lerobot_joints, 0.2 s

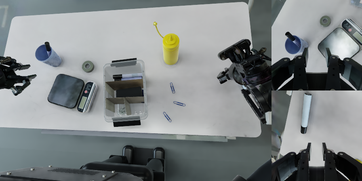R joints 78 -43 -40 64 -82 13 5, 443 -410 103, 43 -1 -91, -47 85 -23, 27. L joints -103 72 38 -109 113 -23 -12, 375 310 237, 47 -22 -86, -78 -55 -29, 38. Camera 161 -193 851, 24 17 -95, 7 -98 -16
{"right_j1.pos": 77.7, "right_j2.pos": -42.8, "right_j3.pos": -39.9, "right_j4.pos": 64.0, "right_j5.pos": -82.1, "right_j6.pos": 12.6, "right_j7.pos": 5.2, "right_grip.pos": 31, "left_j1.pos": -102.9, "left_j2.pos": 72.3, "left_j3.pos": 38.0, "left_j4.pos": -108.6, "left_j5.pos": 113.1, "left_j6.pos": -22.6, "left_j7.pos": -11.7, "left_grip.pos": 44}

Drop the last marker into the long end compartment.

{"right_j1.pos": 72.2, "right_j2.pos": -41.0, "right_j3.pos": -38.5, "right_j4.pos": 57.4, "right_j5.pos": -78.5, "right_j6.pos": 10.9, "right_j7.pos": 4.9, "right_grip.pos": 32, "left_j1.pos": -102.9, "left_j2.pos": 72.3, "left_j3.pos": 38.0, "left_j4.pos": -108.6, "left_j5.pos": 113.1, "left_j6.pos": -22.6, "left_j7.pos": -11.7, "left_grip.pos": 44}
